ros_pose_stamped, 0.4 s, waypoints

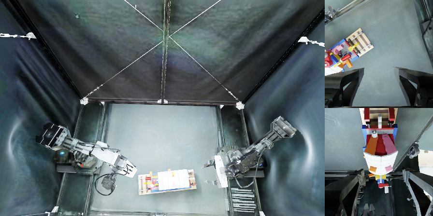R -106 -231 219, -8 55 -83, -99 -12 1, 61. L -91 178 275, -1 -3 -100, 46 89 -3, 54. Camera -229 15 1235, 45 -1 -89, 2 -100 2
right_pose: {position: {x: -0.1062, y: -0.2315, z: 0.2195}, orientation: {x: -0.715, y: 0.635, z: 0.221, w: 0.189}}
right_gripper: {position: 0.0612}
left_pose: {position: {x: -0.0909, y: 0.1784, z: 0.2753}, orientation: {x: -0.235, y: -0.972, z: 0.014, w: 0.004}}
left_gripper: {position: 0.0539}

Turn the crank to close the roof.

right_pose: {position: {x: -0.1064, y: -0.2317, z: 0.2194}, orientation: {x: -0.716, y: 0.635, z: 0.220, w: 0.189}}
right_gripper: {position: 0.0618}
left_pose: {position: {x: -0.0801, y: 0.2030, z: 0.2705}, orientation: {x: -0.235, y: -0.972, z: 0.010, w: 0.001}}
left_gripper: {position: 0.0621}
